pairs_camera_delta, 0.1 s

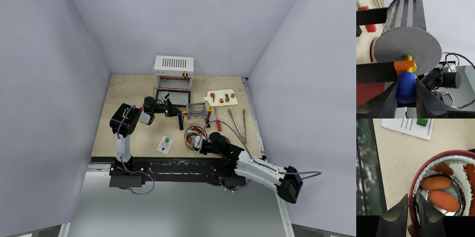R 93 171 913, -83 1 56, 19 -93 31, 11. L 7 -38 949, 99 -9 7, 3 -34 -94, 23. Camera 979, 2 -47 -88

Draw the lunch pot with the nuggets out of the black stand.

R: position x=+1 y=+2 z=+0 rotation rx=-0.3 ry=+0.6 rz=+0.4 grip=-11 | L: position x=+0 y=+0 z=+0 rotation rx=+0.0 ry=+0.0 rz=-0.1 grip=-23
